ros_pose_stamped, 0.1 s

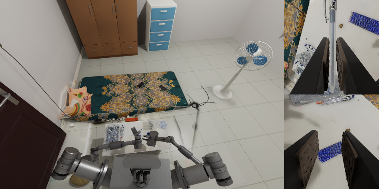R 368 -21 138, 24 74 -62, 95 -31 0, 25. L 390 73 206, 44 12 -89, -75 -50 -44, 7. Camera -87 4 1498, 62 1 -79, 3 -100 1
right_pose: {position: {x: 0.3680, y: -0.0209, z: 0.1377}, orientation: {x: -0.728, y: -0.531, z: -0.352, w: 0.253}}
right_gripper: {position: 0.0245}
left_pose: {position: {x: 0.3902, y: 0.0733, z: 0.2058}, orientation: {x: -0.850, y: 0.471, z: -0.169, w: 0.163}}
left_gripper: {position: 0.0071}

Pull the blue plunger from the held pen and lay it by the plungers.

right_pose: {position: {x: 0.3681, y: -0.0209, z: 0.1377}, orientation: {x: -0.728, y: -0.531, z: -0.352, w: 0.253}}
right_gripper: {position: 0.0243}
left_pose: {position: {x: 0.3927, y: 0.0728, z: 0.2078}, orientation: {x: -0.725, y: 0.647, z: -0.129, w: 0.197}}
left_gripper: {position: 0.0038}
